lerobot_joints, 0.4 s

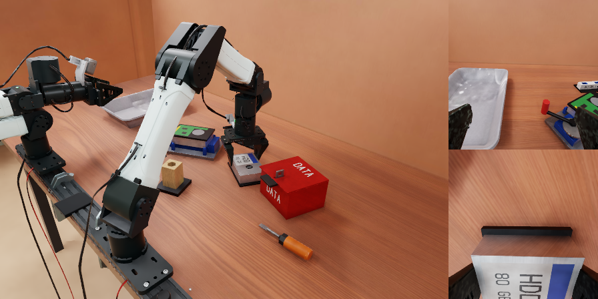R joints 13 131 99 -58 0 -48, 420 -152 26, -1 -1 -100, 87 -49 0, 74. L joints 0 0 0 -6 5 -2, 241 236 189, 99 -7 -9, -6 -100 4, 91. Camera -183 -695 521, 60 62 -50, 72 -70 0
{"right_j1.pos": 13.4, "right_j2.pos": 131.3, "right_j3.pos": 98.9, "right_j4.pos": -58.3, "right_j5.pos": 0.2, "right_j6.pos": -47.7, "right_grip.pos": 81, "left_j1.pos": -0.4, "left_j2.pos": 0.1, "left_j3.pos": 0.0, "left_j4.pos": -5.5, "left_j5.pos": 4.9, "left_j6.pos": -1.8, "left_grip.pos": 100}

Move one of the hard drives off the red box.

{"right_j1.pos": 13.5, "right_j2.pos": 131.4, "right_j3.pos": 99.6, "right_j4.pos": -58.7, "right_j5.pos": 0.2, "right_j6.pos": -48.1, "right_grip.pos": 100, "left_j1.pos": -5.1, "left_j2.pos": 15.3, "left_j3.pos": 4.5, "left_j4.pos": -0.5, "left_j5.pos": 3.6, "left_j6.pos": 2.0, "left_grip.pos": 100}
